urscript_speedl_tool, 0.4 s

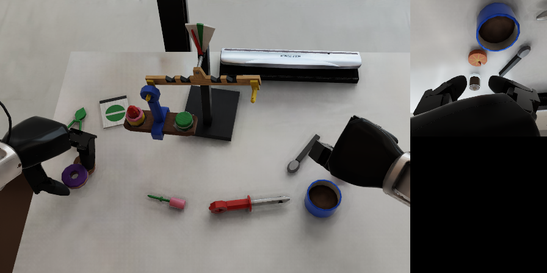R 195 643 330, 14 87 48, -96 0 28, 31, tips -13 58 126, -14 97 123, -48 37 56. L -228 665 315, 40 86 -31, 60 1 80, 39, tips 24 62 123, 27 110 128, 51 42 48. Camera 708, -3 87 50, 100 4 0

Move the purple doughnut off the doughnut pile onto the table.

speedl(in_tool([0.000, 0.000, 0.000, 0.00, 0.00, 0.00]), a=5) # right
rq_move(159) # right
set_thumb([0.000, 0.000, 0.000]) # right
set_index([0.000, 0.000, 0.000]) # right
set_middle([0.000, 0.000, 0.000]) # right
speedl(in_tool([-0.018, -0.048, 0.035, 0.12, 0.00, 0.20]), a=5) # left
rq_move(166) # left
set_thumb([0.000, 0.000, 0.000]) # left
set_index([0.000, 0.000, 0.000]) # left
set_middle([0.000, 0.000, 0.000]) # left
